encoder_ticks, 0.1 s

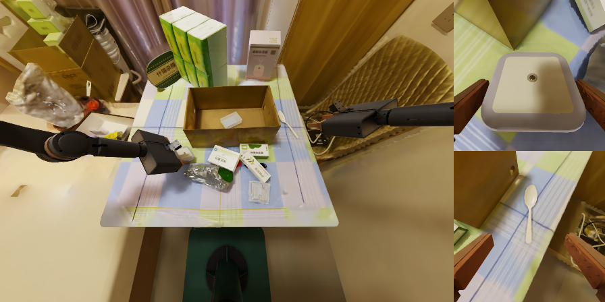R joints 77 53 101 114 -10 -12 -50, 621 -324 134, 54 31 -78, 50 -87 0, 62. L joints -83 72 73 -133 3 13 -125, 535 174 40, 28 -41 -87, -81 -59 1, 72. Base. Head 0 66. Camera 347 -1 494, 41 0 -91, 0 -100 0
2922,2648,3198,3349,1931,1911,1477,62,1102,2864,2879,536,2086,2200,629,72,0,0,2048,2048,2797

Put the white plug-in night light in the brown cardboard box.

2922,2648,3198,3349,1931,1911,1477,62,1107,2865,2878,538,2086,2203,629,72,0,0,2048,2048,2796
